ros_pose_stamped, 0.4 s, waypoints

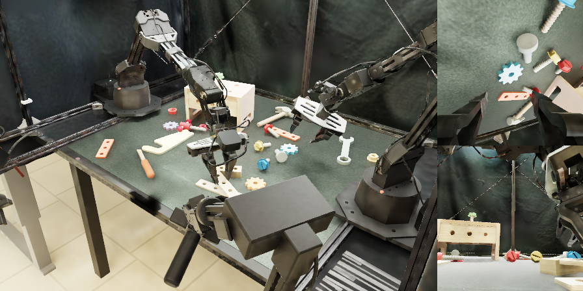R 110 -177 72, 20 56 -81, -47 78 42, 57. L -158 -101 27, -13 -28 -95, 90 -43 0, 24. Camera -792 -642 604, 65 57 -50, 65 -76 -1
right_pose: {position: {x: 0.1097, y: -0.1772, z: 0.0724}, orientation: {x: -0.205, y: 0.928, z: 0.263, w: 0.164}}
right_gripper: {position: 0.0574}
left_pose: {position: {x: -0.1577, y: -0.1009, z: 0.0275}, orientation: {x: 0.835, y: 0.528, z: -0.132, w: 0.084}}
left_gripper: {position: 0.0243}

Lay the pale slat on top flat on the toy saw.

right_pose: {position: {x: 0.1097, y: -0.1771, z: 0.0725}, orientation: {x: -0.205, y: 0.928, z: 0.263, w: 0.164}}
left_pose: {position: {x: -0.1583, y: -0.1041, z: 0.0592}, orientation: {x: 0.833, y: 0.528, z: -0.138, w: 0.092}}
left_gripper: {position: 0.0127}
